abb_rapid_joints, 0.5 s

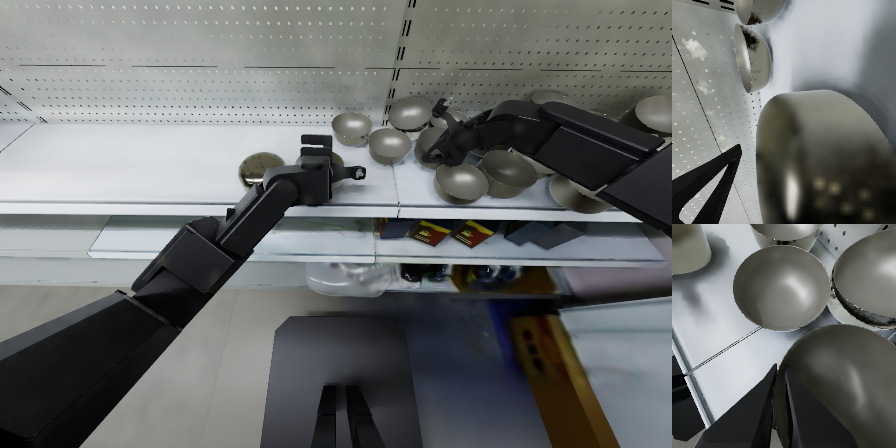R joints -58 49 68 -79 -68 26 47, 635 -223 52, 34 48 -81, 81 -59 -2, 9. L joints 30 -15 -42 104 -23 -43 -68, 603 64 58, 84 0 -54, -54 1 -84, 99. Torso joints 60. Base. Camera 217 24 428, 49 0 -87, 0 -100 0
T_ROB_R: MoveAbsJ [-58.2,48.5,68.2,-79.3,-68.2,25.8,47.3], vmax, fine, tool0;
T_ROB_R: g_MoveTo 9.0;
T_ROB_L: MoveAbsJ [30.3,-15.5,-42.0,104.4,-22.7,-42.7,-68.5], vmax, fine, tool0;
T_ROB_L: g_MoveTo 99.5;
Set_torso [60.0];
Set_base [0.0,0.0,0.0];

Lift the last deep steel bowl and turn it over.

T_ROB_R: MoveAbsJ [-59.9,50.0,64.4,-87.2,-62.8,21.7,50.2], vmax, fine, tool0;
T_ROB_R: g_MoveTo 0.0;
T_ROB_L: MoveAbsJ [24.6,-15.5,-42.0,112.4,-22.2,-43.1,-74.0], vmax, fine, tool0;
T_ROB_L: g_MoveTo 100.0;
